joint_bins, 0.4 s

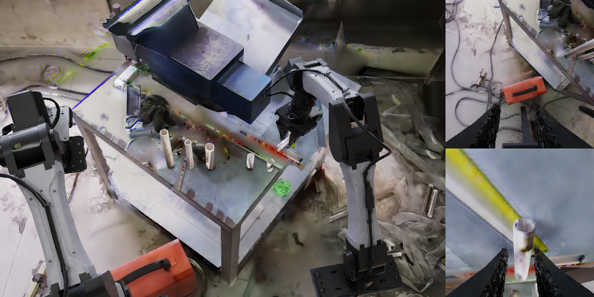R joints 5 132 105 -70 -12 61, 409 -210 14, -14 20 -97, -84 -54 1, 30. L joints 11 76 98 -85 6 11, 268 320 300, 45 0 -89, -2 -100 -1, 37. Camera -249 88 1106, 51 -9 -85, -17 -98 0

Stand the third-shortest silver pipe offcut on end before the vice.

128 124 128 126 128 128 0 128 128 128 128 128 128 104
